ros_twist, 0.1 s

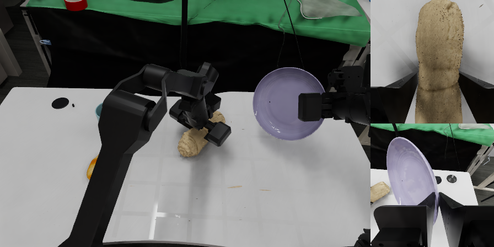R 374 -296 201, 79 0 -61, 0 -100 1, 5. L 441 -7 25, 18 -19 -97, -70 -72 1, 60. Camera -106 77 668, 68 -4 -73, -6 -100 0

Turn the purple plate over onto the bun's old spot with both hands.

right_twist: {linear: {x: 0.005, y: 0.067, z: 0.012}, angular: {x: -0.48, y: -0.09, z: 0.54}}
right_gripper: {position: 0.000}
left_twist: {linear: {x: -0.007, y: -0.002, z: 0.002}, angular: {x: 0.00, y: 0.00, z: 0.00}}
left_gripper: {position: 0.086}
